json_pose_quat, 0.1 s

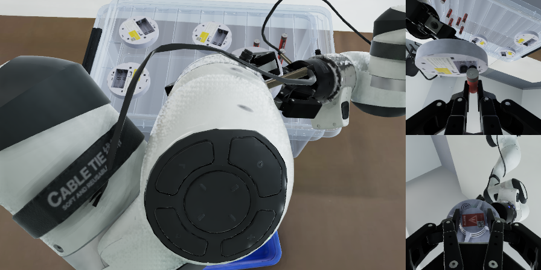R 340 -28 454, -52 73 44, -77 -62 12, 45. L 331 14 515, 77 0 -64, -23 94 -27, 13. Camera 1 13 910, 50 4 -87, 7 -100 -1
{"right": {"position": [0.340, -0.028, 0.454], "rotation": [0.338, -0.451, 0.274, 0.779], "gripper": 0.045}, "left": {"position": [0.331, 0.014, 0.515], "rotation": [0.420, -0.163, 0.890, -0.074], "gripper": 0.013}}

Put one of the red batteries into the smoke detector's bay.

{"right": {"gripper": 0.005}, "left": {"position": [0.331, 0.012, 0.516], "rotation": [0.419, -0.167, 0.889, -0.076], "gripper": 0.000}}
